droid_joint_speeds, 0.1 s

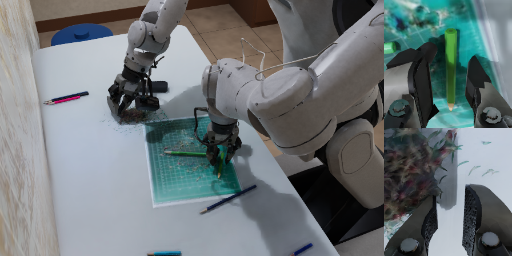R joints -50 -30 22 -97 -95 -27 30, 434 -295 17, 50 9 -86, 85 15 51, 19. L joints 15 -79 24 -98 41 -22 -63, 226 5 16, 0 0 -100, -85 53 0, 20. Camera 585 687 814, -28 -69 -67, -93 37 0

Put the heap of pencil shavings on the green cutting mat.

[-0.21, 0.30, -0.04, -0.35, 0.00, 0.23, 0.06, 0.83, 0.01, 0.00, 0.00, 0.00, 0.01, 0.00, 0.00, 0.80]
